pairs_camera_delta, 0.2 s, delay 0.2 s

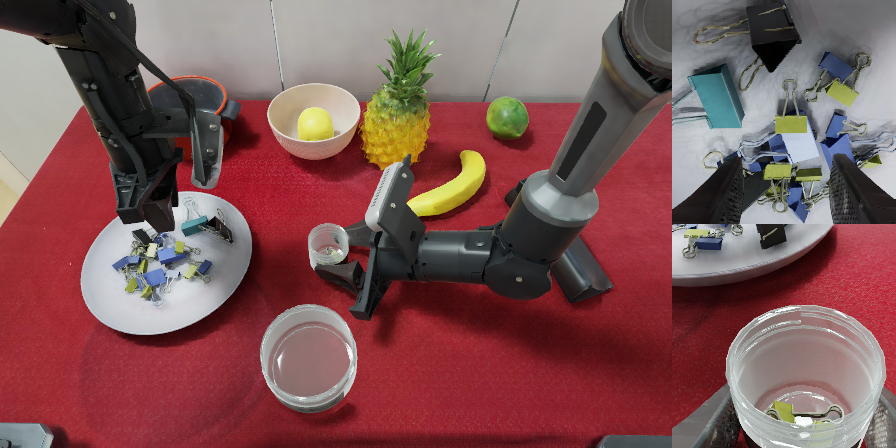R -4 39 507, -84 1 55, 35 -75 56, 51. L -208 -15 470, 1 69 72, 17 71 -68, 36. Camera 458, -1 -59 -81

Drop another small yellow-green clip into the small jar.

R: position x=+0 y=+0 z=+0 rotation rx=+0.1 ry=+0.0 rz=+0.0 grip=-4 | L: position x=+0 y=+3 z=-4 rotation rx=-0.7 ry=+0.0 rz=-0.4 grip=+1
